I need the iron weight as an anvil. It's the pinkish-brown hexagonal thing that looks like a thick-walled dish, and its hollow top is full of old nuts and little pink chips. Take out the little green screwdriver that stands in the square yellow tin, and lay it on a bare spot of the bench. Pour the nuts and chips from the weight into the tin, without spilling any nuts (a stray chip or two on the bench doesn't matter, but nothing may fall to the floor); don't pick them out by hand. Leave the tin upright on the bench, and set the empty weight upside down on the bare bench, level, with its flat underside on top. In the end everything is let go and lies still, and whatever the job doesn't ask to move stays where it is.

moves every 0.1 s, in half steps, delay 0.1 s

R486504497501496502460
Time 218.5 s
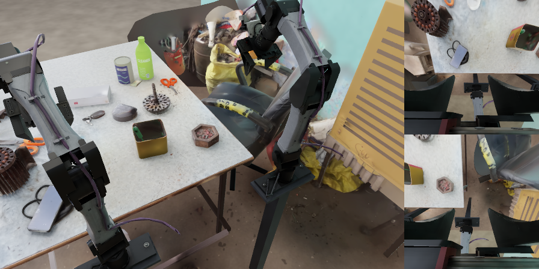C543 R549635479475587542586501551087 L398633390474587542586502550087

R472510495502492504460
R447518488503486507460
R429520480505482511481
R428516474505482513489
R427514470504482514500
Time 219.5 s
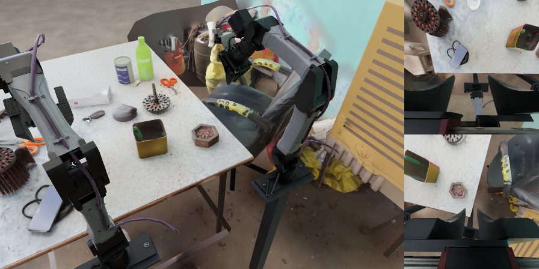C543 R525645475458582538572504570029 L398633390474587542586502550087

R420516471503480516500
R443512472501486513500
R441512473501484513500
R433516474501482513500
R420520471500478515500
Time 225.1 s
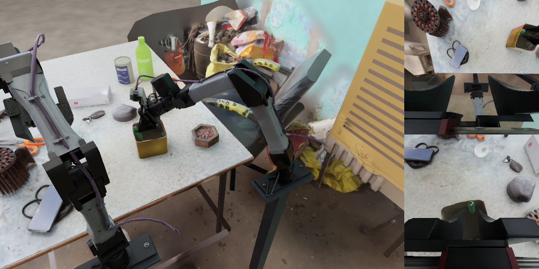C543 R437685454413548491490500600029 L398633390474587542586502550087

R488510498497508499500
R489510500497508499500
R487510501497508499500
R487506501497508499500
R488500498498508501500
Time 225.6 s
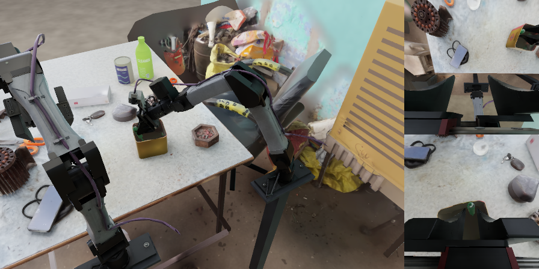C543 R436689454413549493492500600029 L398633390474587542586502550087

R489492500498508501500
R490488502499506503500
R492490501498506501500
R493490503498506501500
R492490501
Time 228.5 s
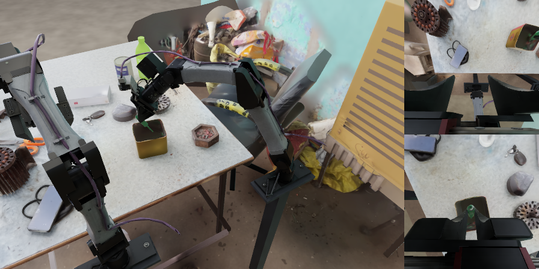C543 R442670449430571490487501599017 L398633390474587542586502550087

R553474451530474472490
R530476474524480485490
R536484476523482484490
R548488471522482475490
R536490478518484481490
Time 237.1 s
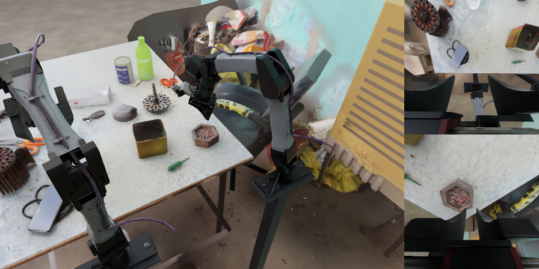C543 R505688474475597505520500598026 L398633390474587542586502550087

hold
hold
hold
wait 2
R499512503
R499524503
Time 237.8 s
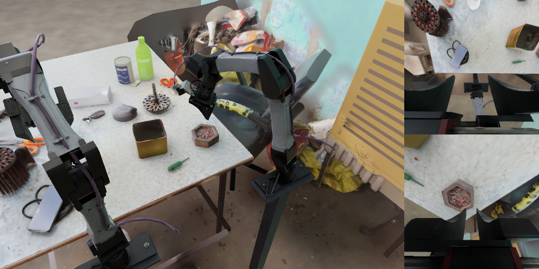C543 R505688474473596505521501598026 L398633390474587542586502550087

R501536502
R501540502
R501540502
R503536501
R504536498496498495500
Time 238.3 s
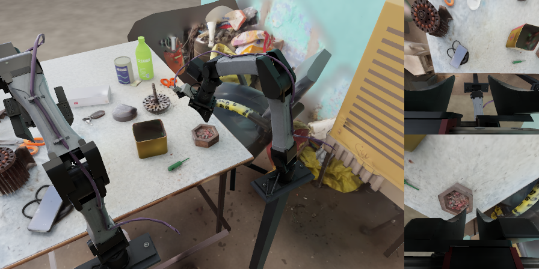C543 R504692475471596507522499598026 L398633390474587542586502550087

R504536498496498495500
R504538498496498495500
R504538498496498495500
R503540497495498493500
R503540497495498493500
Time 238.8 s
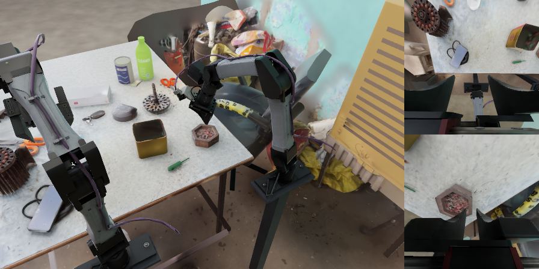C543 R504695475471595508522499598026 L398633390474587542586502550087

R503536497495498493500
R505530496493498494500
R503526497495498493500
R503526497495498493500
R503526497495498493500
R503524497495498493500
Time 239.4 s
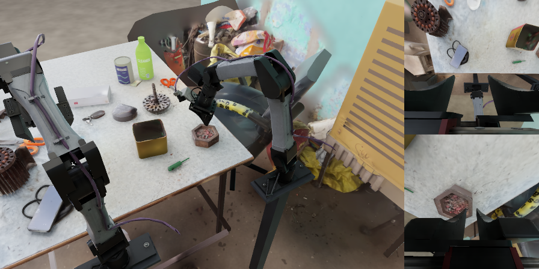C543 R504697475471595507522500598026 L398633390474587542586502550087

R502520499496498495500
R502510499
hold
hold
hold
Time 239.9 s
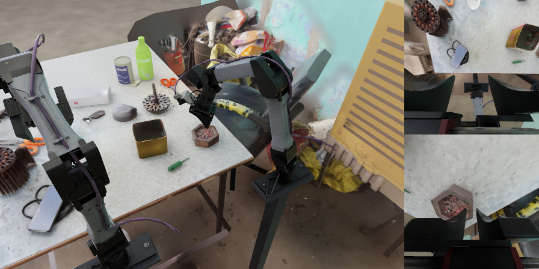C543 R505700474473596505522501598026 L398633390474587542586502550087

R500500500500498500475 L500500500500500500475
R498500501500498500475 L500500500500500500475
R500500500500498500489 L503500501502500499486
R498500501500500500489 L505502502
R498498501500500500489 L524508510510498492500
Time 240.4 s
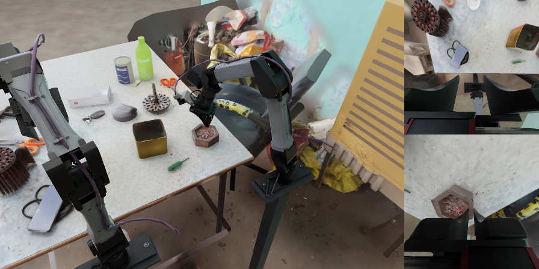C543 R505700474473596505521501598012 L398633390474587542586502550062

R498496501 L539512516517494484500
R498488501 L566512522527492476500
R499478503 L583510528535490470500
R496458502 L595510529540488466500
R492440501503504503490 L599512530540486461500
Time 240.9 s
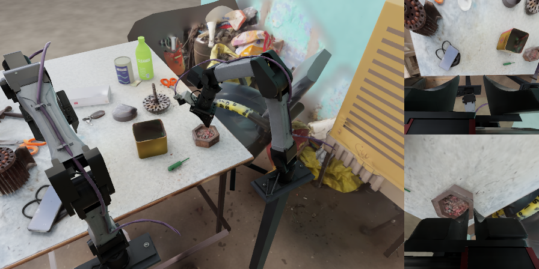C543 R506700474475597503521502598012 L405638394481584551584487553062

R482442510507504506490 L576506520528490469500
R472424512511508511490 L574508521527490467500
R471408504509512511490 L577510528531490465500
R475418502509514511490 L566508518522492471500
R469408498510516513490 L572506517524490468500
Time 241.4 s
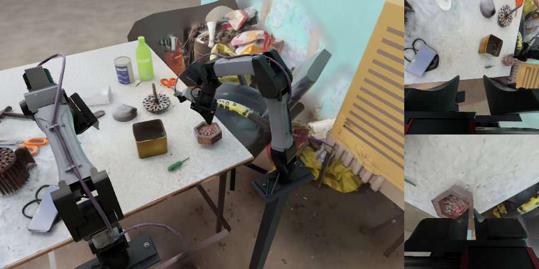C543 R507695473479598501523504597012 L419642400491575566576463553062

R468396492510518513490 L575508525529488466500
R468402496511516515490 L565510514522492471500
R467398494511518517490 L566510513523490467500
R472390490511522515490 L572512522526488465500
R473400492511518515490 L562512513520490470500
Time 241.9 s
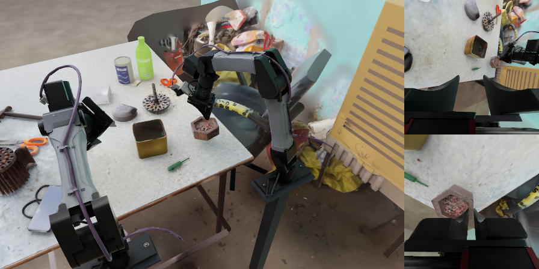C543 R505686470480598502529504596012 L431645405498562579567443547062

R468396492513518516490 L560512509518488466500
R475390487511520515490 L561512520525484466500
R476402490511518515490 L549514512516486471500
R473406488511520517490 L549518512515484468500
R474404480510522513490 L552516521521482467500
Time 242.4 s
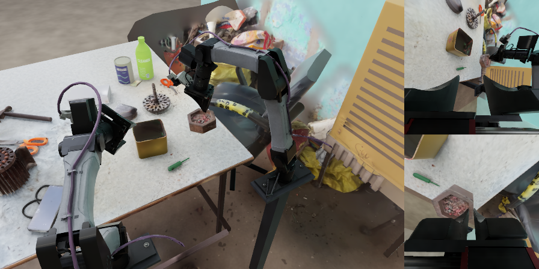C543 R502674468480598505536503593012 L445648409507548587554424537062

R477414481510518513490 L540516513515484474500
R468422476508518514490 L540520513514480470500
R469430468507522512490 L546516522521478467500
R471440473507518512490 L534516514515482474500
R469446468505518513490 L530522515514478470500
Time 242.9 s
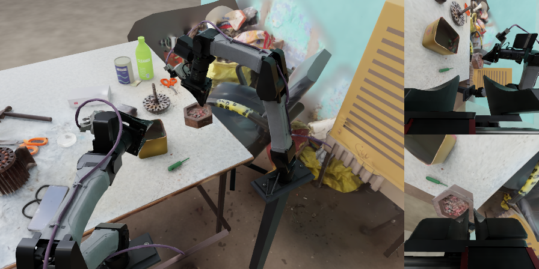C543 R499664463480598508543501590012 L458651414512532594539411526062

R470450465504520509490 L540516522524476468500
R475454471504518509490 L530518515515480474500
R475458478505516511490 L526534520510476472500
R483460485505516511490 L535528526517476469500
R487462490507512510490 L527526517510482478500
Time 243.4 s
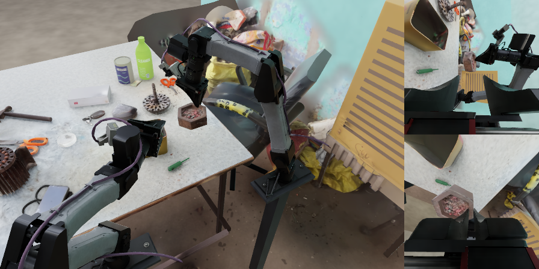C543 R496661458480598509548502588012 L470653418510514599520403512062

R486464493507510510490 L515540524505480481500
R489466494505508511490 L511522532513480479500
R490468496505506511490 L514526529508484484500
R490468496505506511490 L503536527502486488500
R490468498505506511490 L494518526504488490500
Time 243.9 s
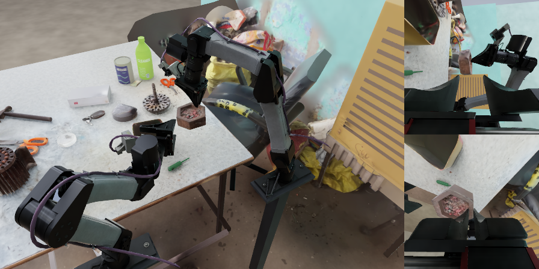C543 R495660457480598510550501587012 L477657424504503600506400503062

R492472497504504509490 L494518526503492492500
R497480497503504507490 L495512524502494495500
R501486497 L494506522502496495500
R503488497 L493498518504496494500
R504488498 L495492519506496493500
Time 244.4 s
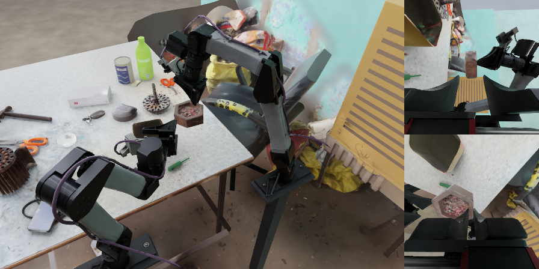C543 R494658457478597511552502585012 L477661428501501600502400501062

R504488498 L498490520507496495500
R502490499 L497490523507496495500
R502494499 L497484523507498495500
L499482518507498495500
L499478513507498495500
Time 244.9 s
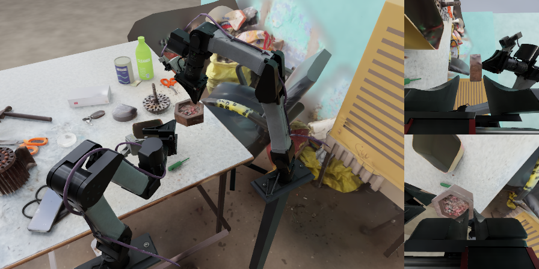C543 R494656457476596513553502585012 L476663431499500600501400500062

L502478510505500496500
L501478508505500496500
L501478508505500496500
L501480508505500496500
L500484506
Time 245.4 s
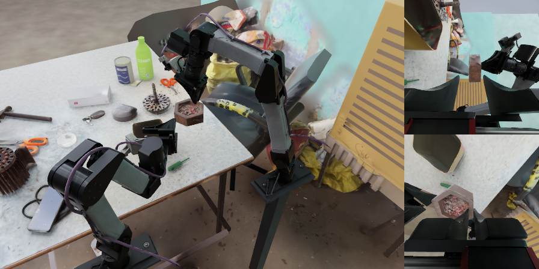C543 R494656457476596513552502585012 L476662431499499600500400499062

L500490504
L501494502
hold
R502504499
hold
hold
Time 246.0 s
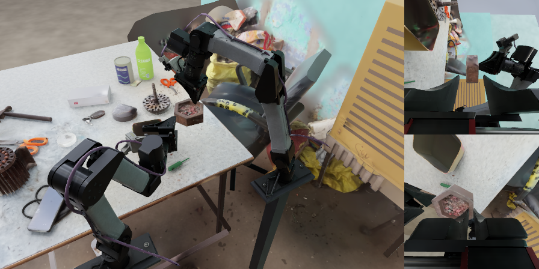C543 R494656457476596513553502585012 L476660432499498600499400498062

hold
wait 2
L498498512
L499498522
L500502541497500503500
L503514549493500505500
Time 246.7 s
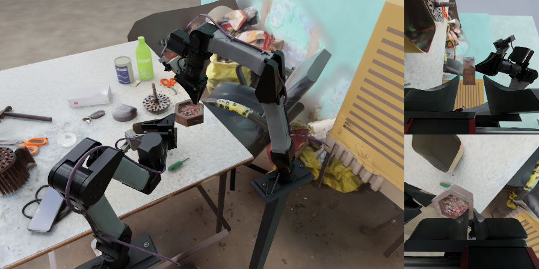C543 R494656457476596512553502585012 L476658434498497600498400497062

L504516540495500504500
L505516533495502504500
L504518531496502506500
L502516532496502506500
L503518527494500507500
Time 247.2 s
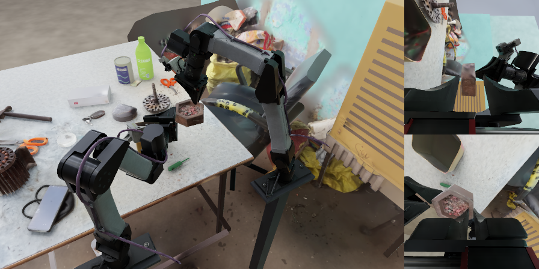C543 R494656457476596513553502585012 L476658442498498600499400498062

L502518521494500507500
L504518520496500506500
L502520521496500506500
L502522521494500507500
L501520517494500507500
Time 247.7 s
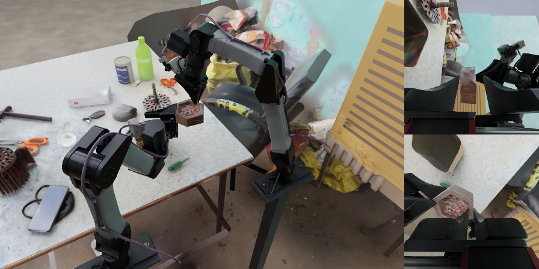C543 R494656457476596513553502585012 L476658447498498600499400498062

L501518513496500506500
L501520508496500506500
L502522506496500506500
L502520504496500506500
L502520504496500506500
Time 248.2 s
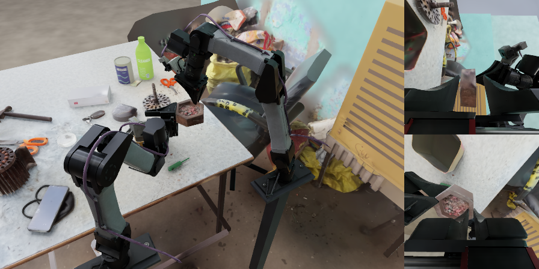C543 R494656457476596513553502585012 L476658448498499600500400499062

L502518504496500506500
L501514502498500505500
L501508502
L500504500
hold
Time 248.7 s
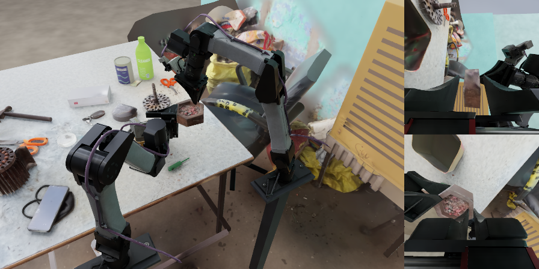C543 R494656457476596513553502585012 L476660448498501600502400501062

hold
hold
L500500500500500500460
L500500500500500500460
L500500500500500500460
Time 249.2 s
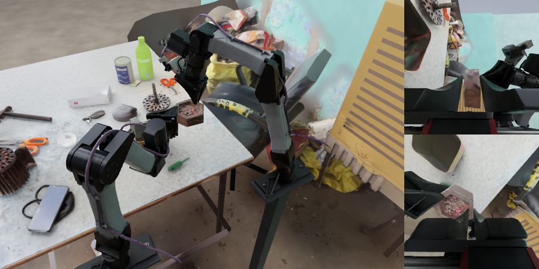C543 R494656457476596513552502585012 L476660448498500600502400500042

L500502500497500499462
L500502500497500499462
L500502500499500498462
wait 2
R498496501500500500514 L500486500
R498492501500500500513 L500470500
R503476503502500504511 L497450499
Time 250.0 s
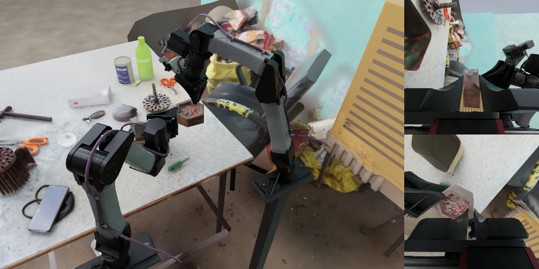C543 R494656457476596513552502585018 L476663448498505600505400505039

R508466508502500506500 L497396499518500490490
R527458523506500508500 L489374500525498487490
R543458536507498510500 L480368504529496486490
R538474534505500507500 L482382503529496486490
R548492536503498503500 L473400503524494490490
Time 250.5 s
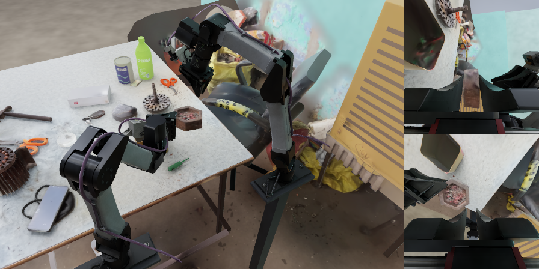C543 R499647459468593517553503585024 L474665448497513599510401514039

R554510540502496499500 L466408501520492491490
R567516550502498499500 L454406500521488493490
R570516553503496501500 L436398499522484495490
R570514548501494502500 L425400497519482499490
R552518537498494501500 L436404497521484498490
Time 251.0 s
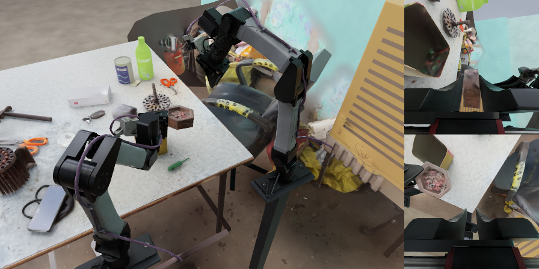C543 R512644468463590522554502584024 L465664448489517598513403518039

R533520527497492499500 L434406498522484500490
R521522519497492497500 L429408497518484501490
R516524517494494496500 L436412499518486501490
R509522511494496496500 L435410499519486505490
R503522507494498496500 L433410500521488509490
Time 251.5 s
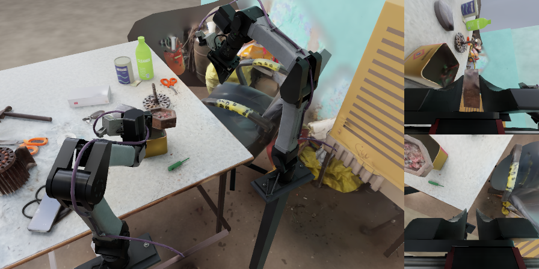C543 R519643472460589523552501585024 L449664447477522595517405526039

R500522506494498496500 L444410502523490508490
R501522508494500496500 L441412503520494516490
R501522508493500494500 L436420503516498523490
R499520507495500493500 L452416505519500520490
R498518505496500495500 L458416504518504527490
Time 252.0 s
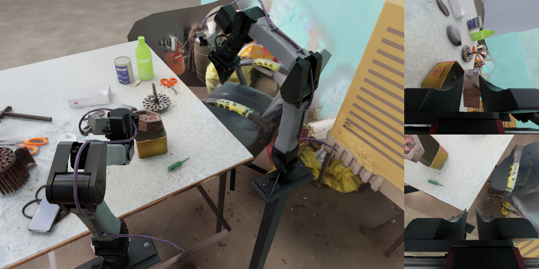C543 R519643472460589522551501586024 L435666446468524592526409533039

R498516505496502495500 L461420506516510537490
R500512504 L464418508514514544490
R499506503 L468416511512512549490
L489408515511514552490
L503404518510514554490
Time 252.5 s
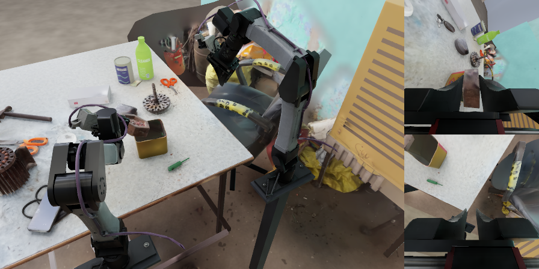C543 R519646473461590520551502586024 L426667445467524591547420538039

L509406516508514555490
L511408515506512556490
L517408515508510555490
L522408517508510555490
L522414517508508555490
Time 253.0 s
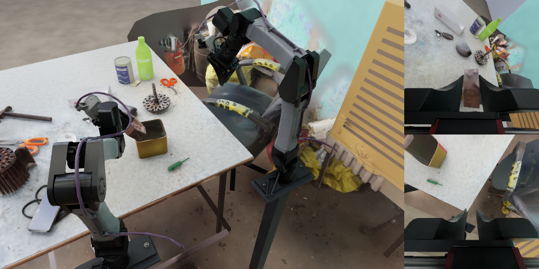C543 R519646473462590520551502586024 L427664447470523593574444538039

L520418516507504558490
L517426515505502559490
L517434515503502558490
L515440515500500556490
L516444517500500556490
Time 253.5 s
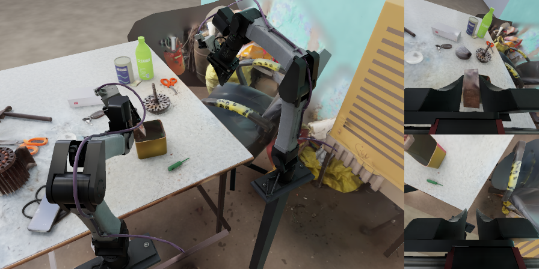C543 R519646473462590521551502586024 L433661449472519594591474532039

L518448516500500556490
L518450516498500557490
L520452517499500559490
L522454517499500559490
L522452517499498559490
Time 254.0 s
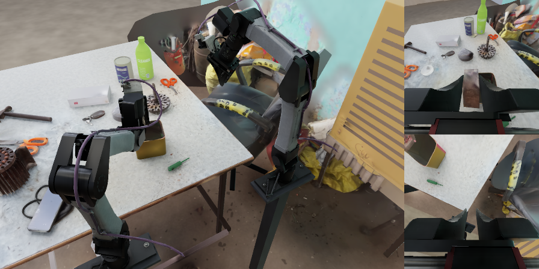C543 R519646473462590521552502586024 L440661451473519594596508526039

L521452515499498559490
L521450515501498558490
L521448515501498558490
L521450515500498556490
L521456515500498556490
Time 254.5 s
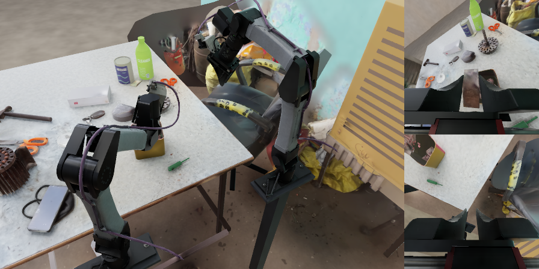C543 R519646473462590521552502586024 L448663453473519594589543517039

L521462513500498556490
L522470510498500557490
L524474510496500558490
L524472510496500558490
L522470510496500558490
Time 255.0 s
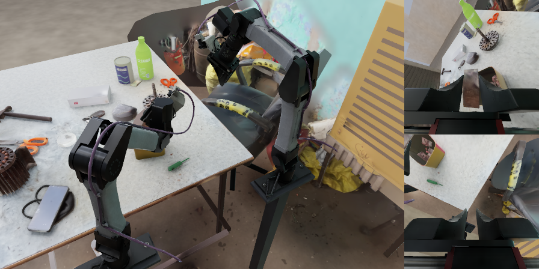C543 R519646473462590521552502586024 L454666455472517595570571508039

L519468509497500554490
L511464506500498541490
L510462504503498538490
L510460504504498535490
L513466505501498539490
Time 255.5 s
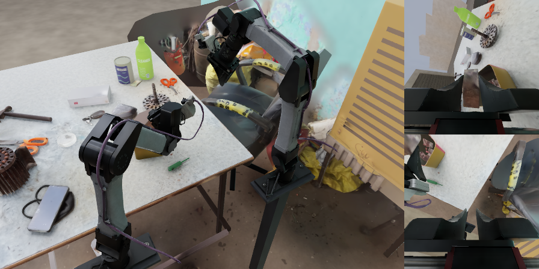C543 R519646473462590521552502586024 L457668457472516595548588499039

L513470505499500539490
L513470505501500539490
L510464504502498532490
L510464502504498524490
L505462502507496517490
